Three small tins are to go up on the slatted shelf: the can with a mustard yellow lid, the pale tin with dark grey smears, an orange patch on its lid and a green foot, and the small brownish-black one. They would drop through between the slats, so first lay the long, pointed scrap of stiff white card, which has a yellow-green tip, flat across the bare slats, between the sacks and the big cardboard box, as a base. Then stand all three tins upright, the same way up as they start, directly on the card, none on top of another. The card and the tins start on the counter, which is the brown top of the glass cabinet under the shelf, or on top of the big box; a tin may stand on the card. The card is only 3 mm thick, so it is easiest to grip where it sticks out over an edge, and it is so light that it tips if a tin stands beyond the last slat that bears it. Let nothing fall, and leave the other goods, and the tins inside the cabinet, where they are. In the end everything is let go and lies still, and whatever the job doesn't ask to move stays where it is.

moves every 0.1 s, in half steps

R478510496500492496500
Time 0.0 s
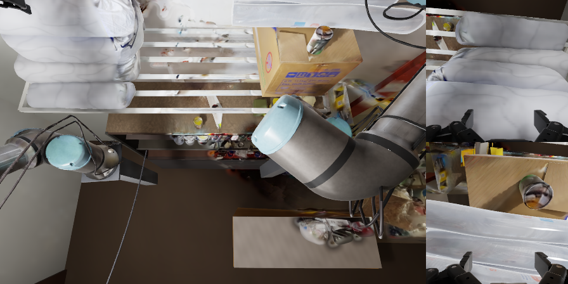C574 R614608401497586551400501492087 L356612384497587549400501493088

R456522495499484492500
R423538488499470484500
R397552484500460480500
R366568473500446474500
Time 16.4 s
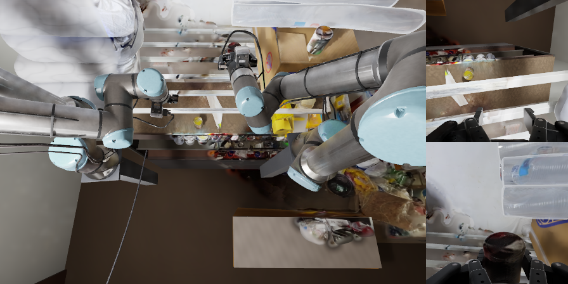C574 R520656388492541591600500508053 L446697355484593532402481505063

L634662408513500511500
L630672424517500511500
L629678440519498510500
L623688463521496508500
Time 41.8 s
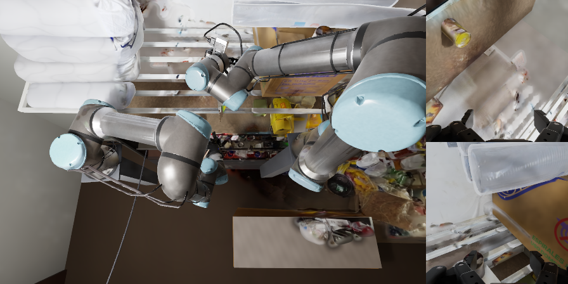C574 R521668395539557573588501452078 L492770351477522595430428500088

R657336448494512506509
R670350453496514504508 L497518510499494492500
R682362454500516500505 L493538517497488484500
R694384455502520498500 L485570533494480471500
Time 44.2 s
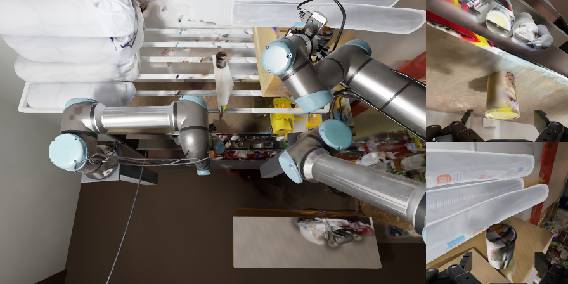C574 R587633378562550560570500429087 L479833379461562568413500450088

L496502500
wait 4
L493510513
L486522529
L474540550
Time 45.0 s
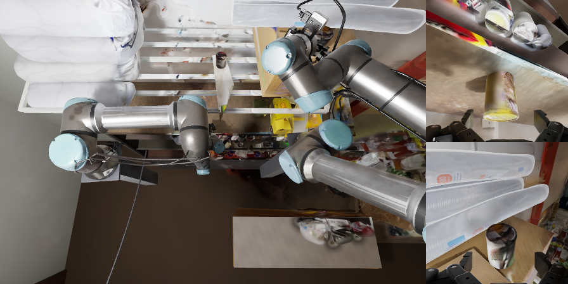C574 R586634378562550560570499429087 L478835380460562568413500450088

L467554566
L462560569
L462560571
L467550560
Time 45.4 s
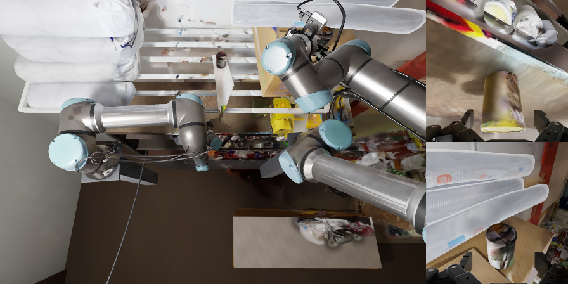C574 R586634378562550560570500429087 L473841388460562568413500450088

L474540548
L483528533
L488518521
L495510514502502500460
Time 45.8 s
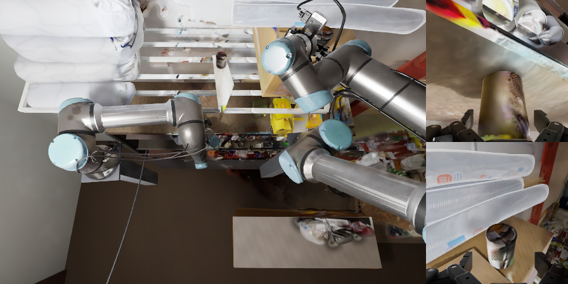C574 R586634378562550560570500429087 L471845392460562568413500450088

L497506508502502500460
L500504506502502500460
L500502504
L500502504500500500460
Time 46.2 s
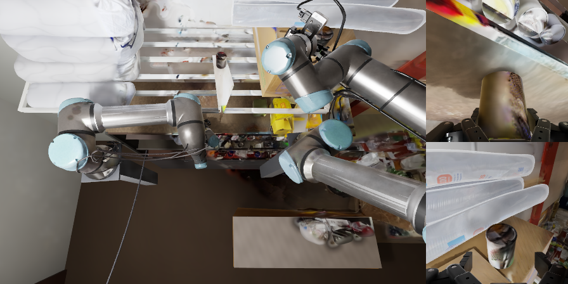C574 R586634378562550561570500429087 L470846393461561569413500451069

L498496500500500498460
L498496500500500498460
L500496500500500500460
L500496498
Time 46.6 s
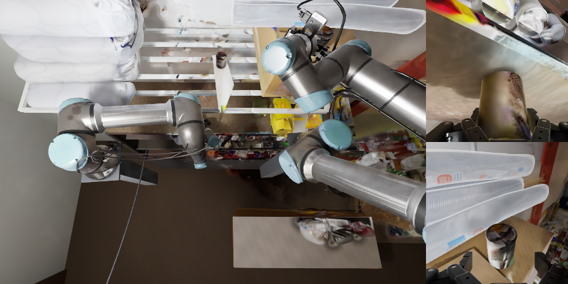C574 R586633378562550561570500429087 L470846393461561569413500451069

L502496500
L502496500
L504496500
L504496500
L504496500
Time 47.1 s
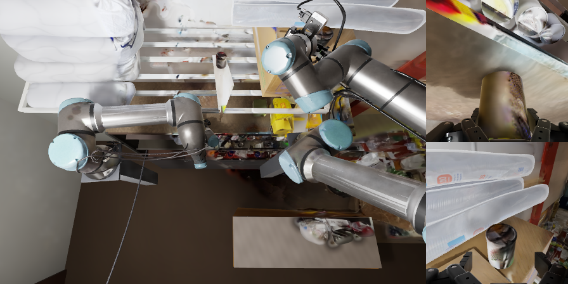C574 R586633378562550561570500429087 L470845393461561569413500451069

hold
hold
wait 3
L501486482
L505472466498500498490
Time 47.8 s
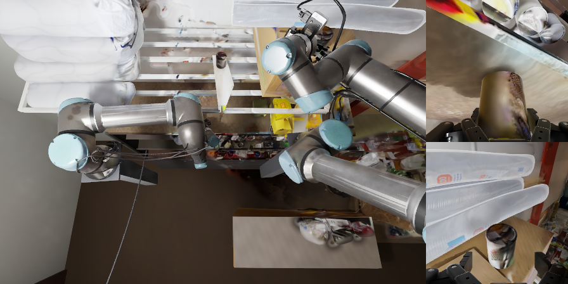C574 R586633378562550561570500429087 L470845393461561569413500451069

L522440448498502498490
L537414433498504498490
L560382420500508500490
L577358414500512500490
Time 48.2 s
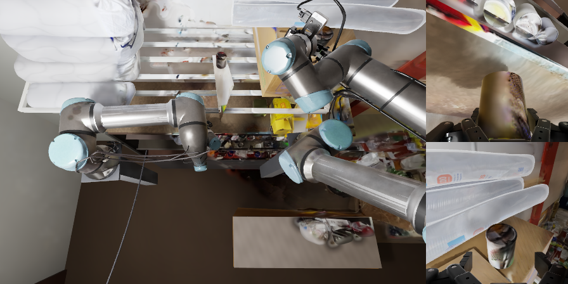C574 R586633378562550561570500429087 L474835385462562569412500452069

L591340409500514502490
L598330405500516502490
L602324406500516500490
L604320404500518500490
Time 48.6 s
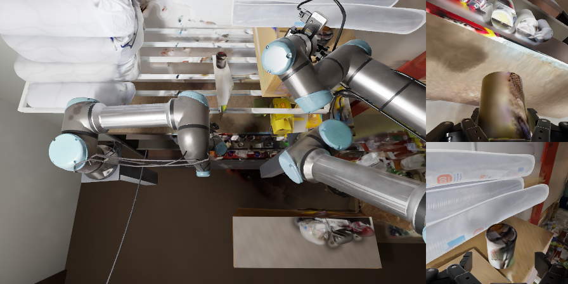C574 R586633378562550561570500429087 L486815374466562571409500458069

L604318406500518500490
L604316406500520500490
L602314406500520500490
L600314405500520500490
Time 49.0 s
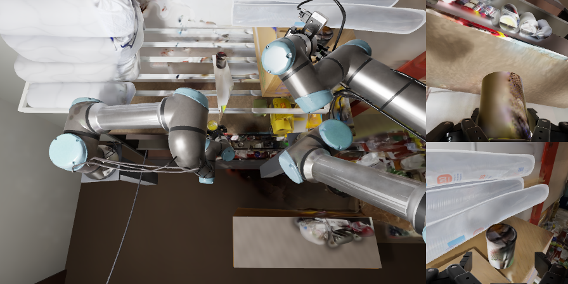C574 R586633378562550561570500429087 L499793363472562574406500465069

L598312405500522500490
L596310407500522500490
L591308409500522500490
L589306411500522500490
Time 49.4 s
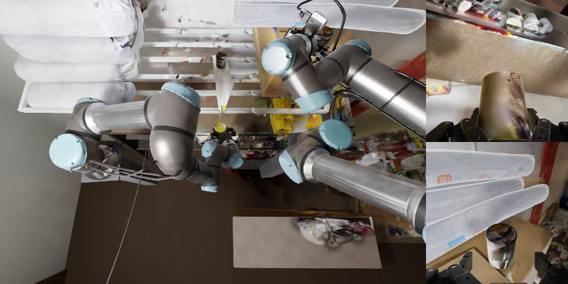C574 R586633378562550561570500429087 L511771352479562576404500473069

L585302414500522500490
L581300416498524498490
L574294424498524498490
L570290431498524498490
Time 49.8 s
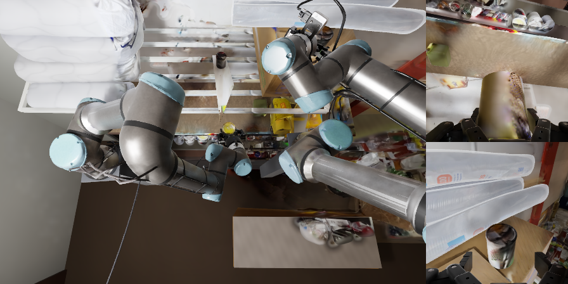C574 R586633378562550561570500429087 L521747342487562577402500482069

L560286447498522498490
L551282460498520498490
L537286485498518498490
L524290506498516498490
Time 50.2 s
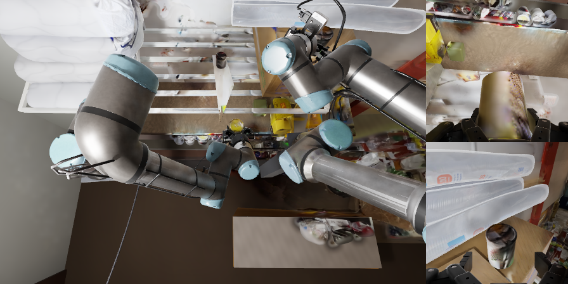C574 R586633378562550561570500429087 L527721337494563577400501491069

L511310535500514500490
L500330556500510500490
L487360589
L479386613500502500490
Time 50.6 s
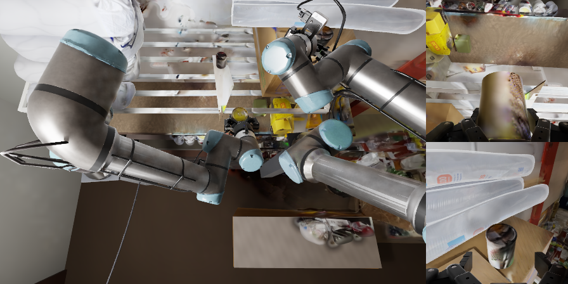C574 R586633378562550561570500429087 L528700343497563577400501496069

L469418646502496500490
L463442672502492502490
L455470693502490502490
L450492707502486502490
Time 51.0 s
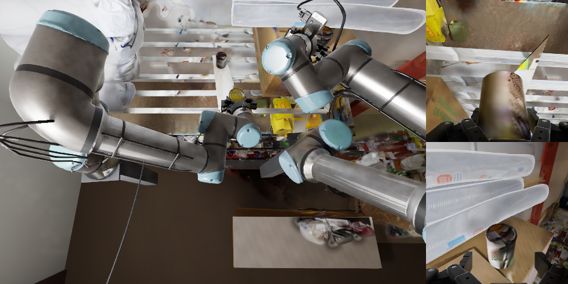C574 R586633378562550561570500429087 L524692362495563577400501493069

L446510704502486502490
L446522698502486502490
L448530678502486502490
L453530661502488502490
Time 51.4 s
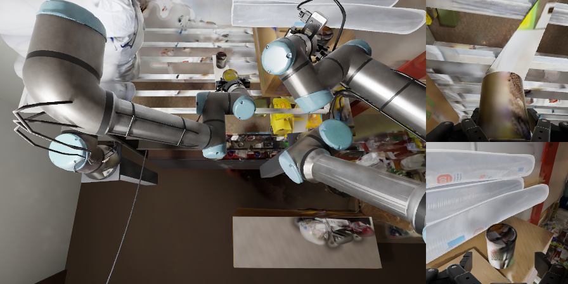C574 R586633378562550561570500429087 L518694385490563577401500487069

L459528633502490500490
L465524614502492500490
L476518578502494500490
L484512551
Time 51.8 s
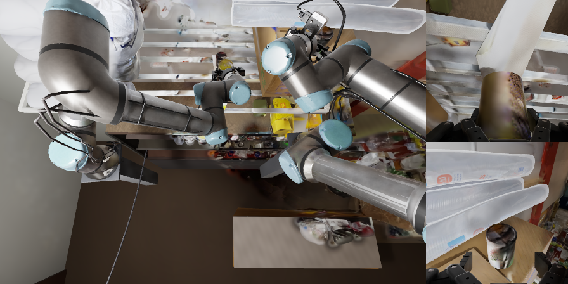C574 R586633378562550561570500429087 L513697399487562577401500484069

L492508529
L497504516
L497504508
L500502504
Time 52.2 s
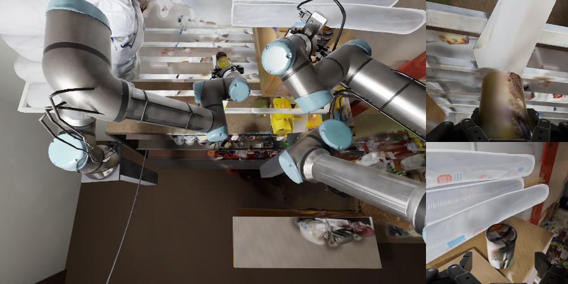C574 R586633378562550561570500429087 L513698402487562577401500483069

hold
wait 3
L500514498
L500528496
L500534498
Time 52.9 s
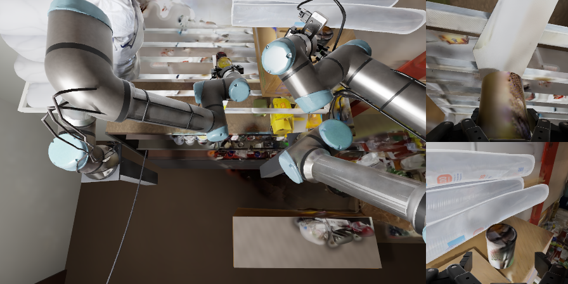C574 R586633378562550561570500429087 L513699402487562578401500483069

L500536498
L498528498
L498520498
L498512498500500500519
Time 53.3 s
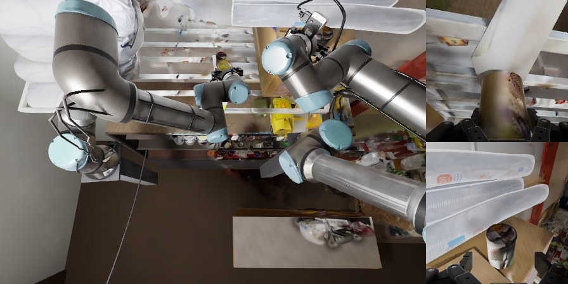C574 R586633378562550561570500429087 L513702402487562578401500483069

L500508498500500500519
L500506498500500500519
L500504498500500500519
L500502498500500500517
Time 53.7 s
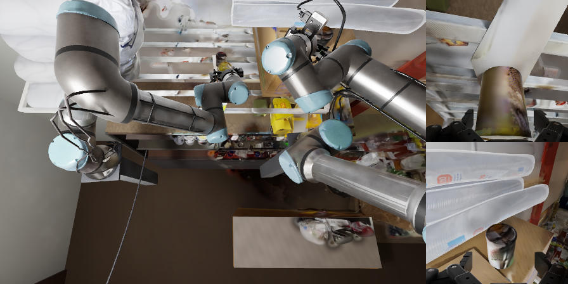C574 R586633378562550561570500429087 L513703402487562578401500483088

hold
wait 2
R506506506 L501486484
R513512513 L505472466
R522520522 L508454446
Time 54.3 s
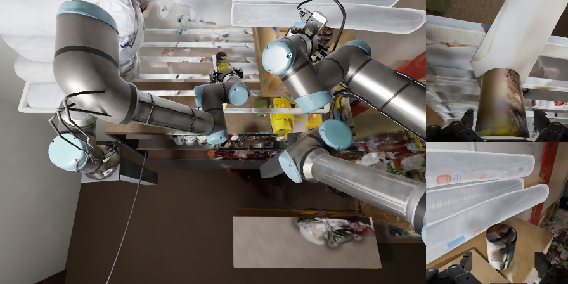C574 R587634378562550561570500429087 L513702400487562578401500483088

R528526530 L512438429
R533530535 L496430423
R537532539 L478426424
R541534539 L443422429
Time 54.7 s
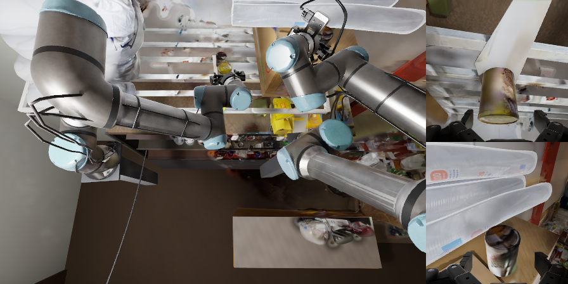C574 R591637382562550560570500429087 L513695392487562578401500483088

R541534541 L415418435498498502500
R539534539 L378418444
R537532537 L351418452
R532526529 L328422463
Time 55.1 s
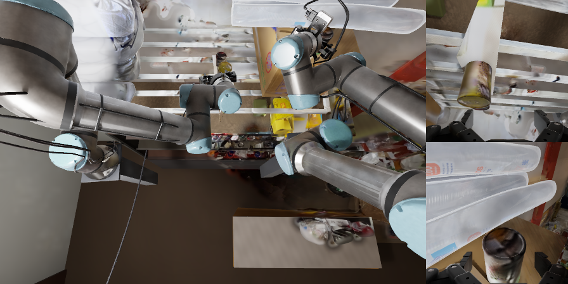C574 R596641387562550560570500429087 L500685384486562577402499482088

R524520524 L316426470
R517514515 L309432477
R509510509 L307438481
R506506506500498500460 L314448488
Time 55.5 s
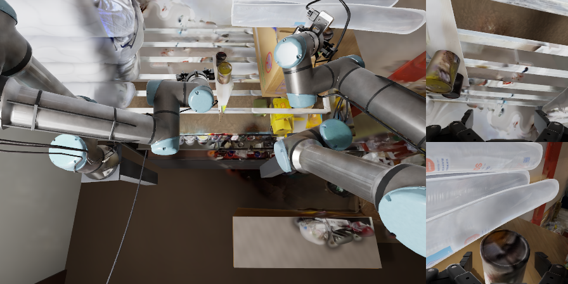C574 R598643389562550561570500429087 L477676381485562577402499482088

R504504502500498500460 L324454490
R502504502500498500460 L342462494500500498500
L358468495
R500502502500500500460 L382476497
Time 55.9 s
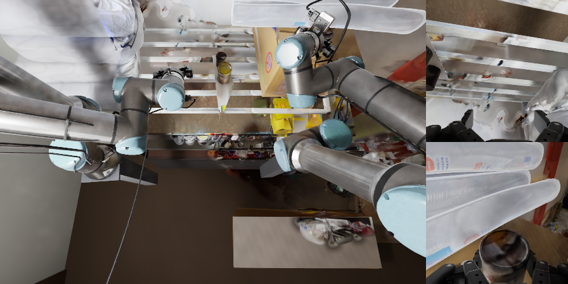C574 R598643390561550561571500429062 L458671380486562577402499482088

R500500500500500500460 L398482498500502498500
R500500500500500500460 L430488501
R500500500500500500460 L454492500
R500500500500500500460 L474496500
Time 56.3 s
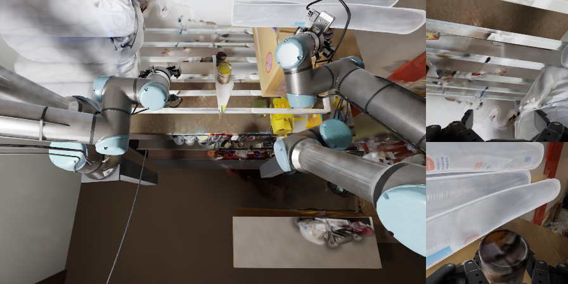C574 R598643390561550561571500429061 L448670380486562577402500483088

L488496501
L494498502
hold
hold
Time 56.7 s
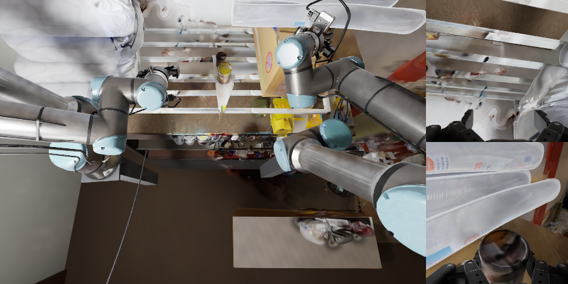C574 R598643390561550561571500429061 L447670380487562577401500483088

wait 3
R499488488
R498476476
R476462472500494500490
R454450472502490502490
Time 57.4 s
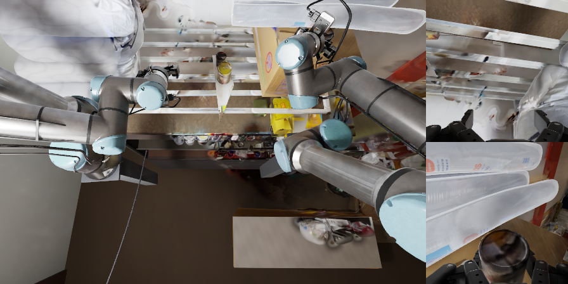C574 R597642388561550561571499430061 L447669380487562577401500483088

R417444481502480504490
R385444489502474504490
R350448494500466506490
R322454498500462506490
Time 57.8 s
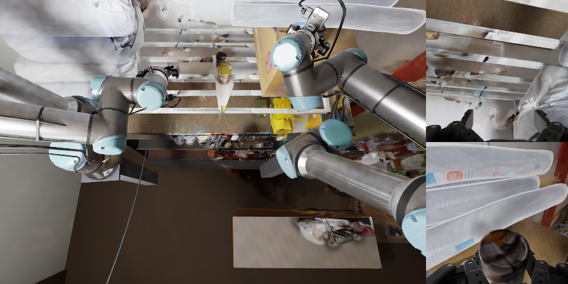C574 R585635386554551567578501437061 L447670380487562577401500483088

R306472497500462506490
R296486494500462506490
R300514488500466504490
R309536485498470504490
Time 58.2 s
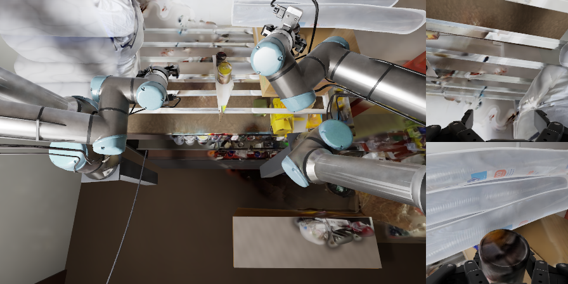C574 R562634386541553574587502450061 L447669380487562577401500483088

R319570476498474502490
R328596470498478500490
R342622466498482500490
R353642460498484498490
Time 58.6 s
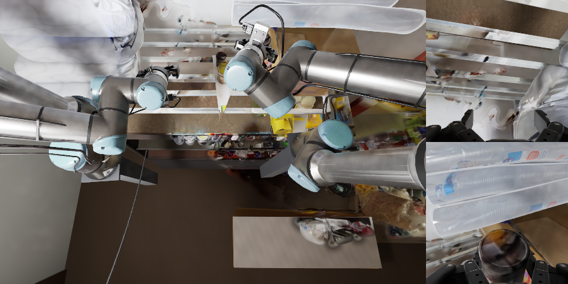C574 R541645383534554577591502459061 L447669380487562577401500483088

R367658459500488498490
R377670460502490498490
R393680464504492496490
R404688468504494496490
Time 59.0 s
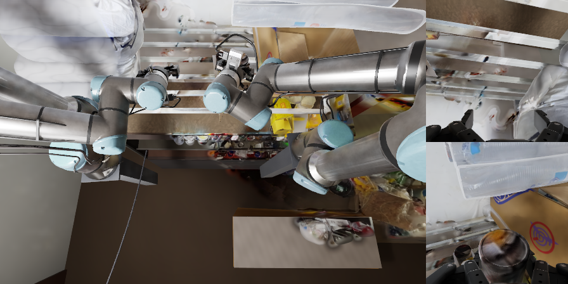C574 R525664378531553579593501463061 L447669380487562577401500483088

R421684478506494496490
R435678489506496496490
R454660502506496496490
R469644516504498496490
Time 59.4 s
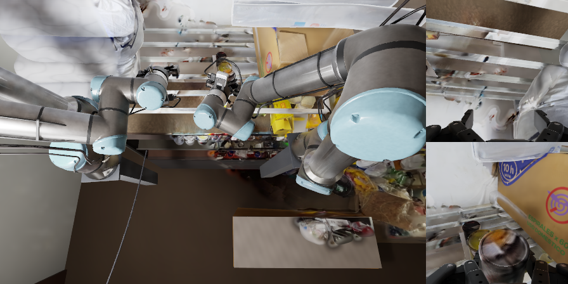C574 R517686377530551580594500465061 L447669380487562577401500483088

R482620523
R492600527
R496568524
R497542518
